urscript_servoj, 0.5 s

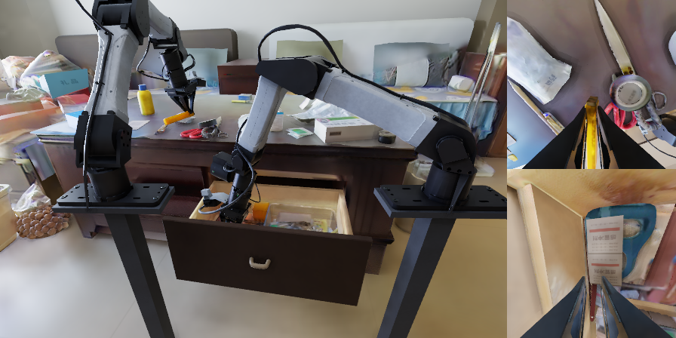R joints 63 159 92 -13 -20 -13, 156 123 307, -24 30 -93, 94 -17 -29, 23. L joints 1 131 113 -63 8 27, 479 296 586, 15 -14 -98, -45 -89 6, 16. Camera -408 1 801, 89 7 -45, 6 -100 -3
servoj([1.0965, 2.7810, 1.6119, -0.2355, -0.3534, -0.2283]) # right
rq_move(195) # right
servoj([0.0238, 2.2874, 1.9650, -1.1057, 0.1438, 0.4763]) # left
rq_move(213) # left

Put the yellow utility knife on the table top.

servoj([1.1053, 2.7952, 1.6340, -0.2561, -0.3825, -0.2190]) # right
rq_move(197) # right
servoj([0.0235, 2.3484, 1.9138, -0.9711, 0.0959, 0.4559]) # left
rq_move(255) # left
